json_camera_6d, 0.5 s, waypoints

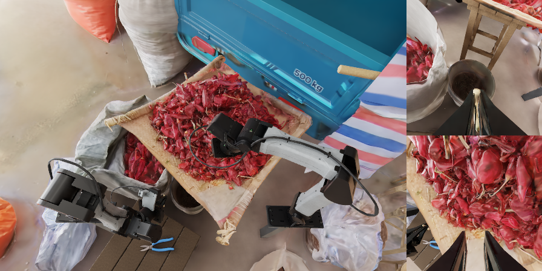R 57 53 857, -28 20 94, 95 -9 30, 22. L -160 252 960, 46 -40 79, 89 25 -39, 7. Camera 1428, 3 -50 -87
{"right": {"position": [0.057, 0.053, 0.857], "rotation": [-0.144, -0.975, 0.170, 0.950, -0.087, 0.301], "gripper": 0.022}, "left": {"position": [-0.160, 0.252, 0.960], "rotation": [0.044, -0.884, -0.466, 0.886, 0.250, -0.390], "gripper": 0.007}}

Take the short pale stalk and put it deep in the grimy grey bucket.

{"right": {"position": [0.076, 0.038, 0.873], "rotation": [-0.199, -0.972, 0.125, 0.972, -0.179, 0.153], "gripper": 0.027}, "left": {"position": [-0.136, 0.265, 1.010], "rotation": [0.040, -0.770, -0.637, 0.943, 0.240, -0.231], "gripper": 0.005}}
